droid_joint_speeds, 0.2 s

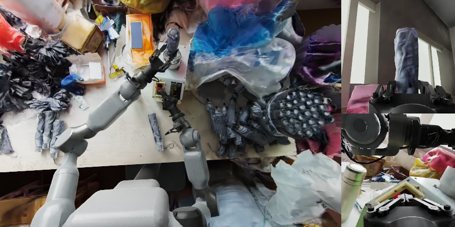R joints 101 -70 -150 114 -9 -4 -23, 526 -129 210, 87 47 -16, 49 -76 43, 0. L joints 10 -79 35 -66 -45 -23 2, 666 -203 388, 58 -73 35, -78 -63 -2, 46. Camera 337 -177 1082, 6 0 -100, -5 -100 0

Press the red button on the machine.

[-0.08, 0.02, 0.03, 0.17, 0.02, -0.11, -0.02, 1.00, 0.00, 0.00, 0.00, 0.00, 0.00, 0.00, 0.00, 0.98]
